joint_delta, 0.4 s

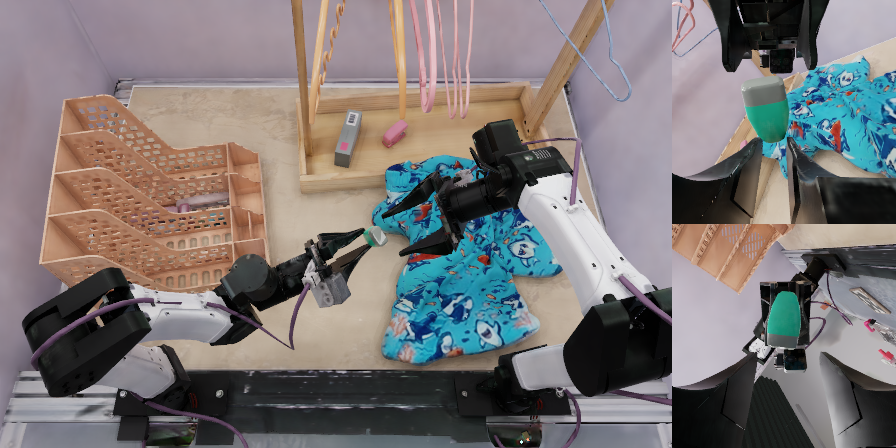R joints 13 80 70 -65 -56 64, 205 -91 259, -5 83 -55, -70 -42 -58, 60. L joints -56 81 20 71 12 35, 210 -33 215, 37 -91 18, -70 -40 -59, 22. Camera -159 9 961, 47 0 -88, 0 -100 0

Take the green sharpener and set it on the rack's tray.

R556480443640533622499 L500500500498500500486
